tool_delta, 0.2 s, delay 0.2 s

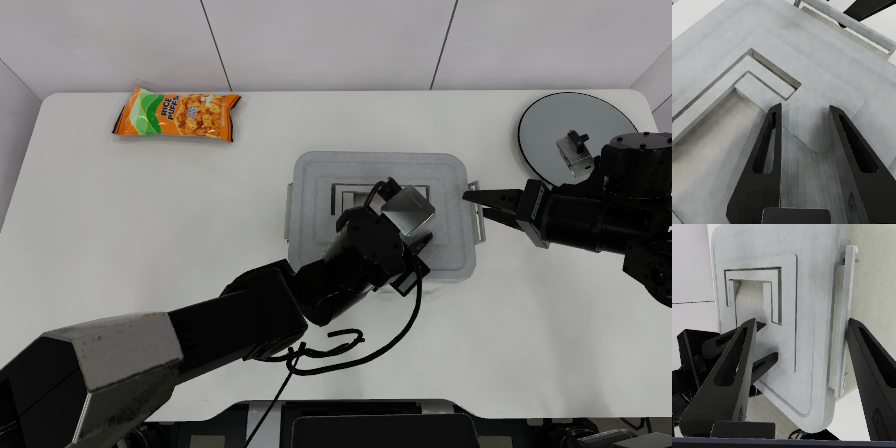R 190 502 235, -73 53 43, 58 82 -2, 57. L 108 515 206, 67 48 57, 64 0 -77, 31. Camera 673, 0 92 38, 100 0 0

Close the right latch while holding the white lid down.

R502507496503500501499 L495502502499498500499
